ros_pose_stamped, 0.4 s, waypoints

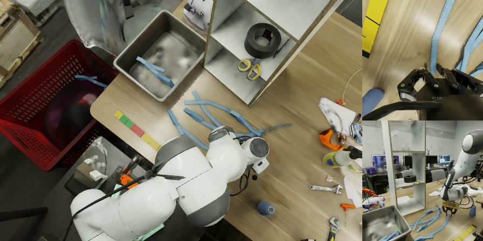R 517 -211 19, 0 0 -100, 83 56 0, 32. Camera 224 -94 1320, 19 15 -97, 64 -77 1
pose: {position: {x: 0.5171, y: -0.2111, z: 0.0192}, orientation: {x: -0.471, y: -0.882, z: -0.001, w: 0.001}}
gripper: {position: 0.0325}

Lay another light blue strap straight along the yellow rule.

pose: {position: {x: 0.5240, y: -0.2121, z: 0.0143}, orientation: {x: -0.472, y: -0.881, z: 0.001, w: 0.000}}
gripper: {position: 0.0319}
